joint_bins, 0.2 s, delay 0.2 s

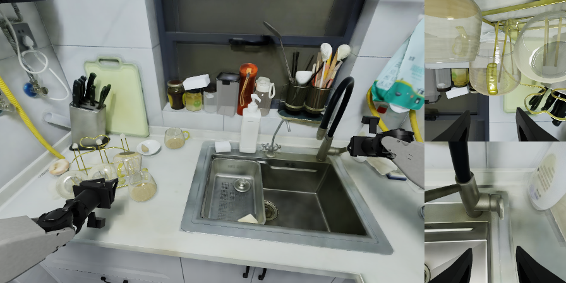R joints -47 -58 46 82 -86 -40 -31, 778 -472 161, 75 -13 -65, -15 -99 3, 43. L joints 62 81 -91 -110 -98 11 25, 623 396 133, 96 -9 -28, 10 100 0, 45. Torso joints -414. Base. Camera 152 62 637, 81 0 -59, 1 -100 1

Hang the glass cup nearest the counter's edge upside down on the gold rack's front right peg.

128 128 128 128 128 128 128 124 128 131 128 125 128 128 129 129 128 128 128 128
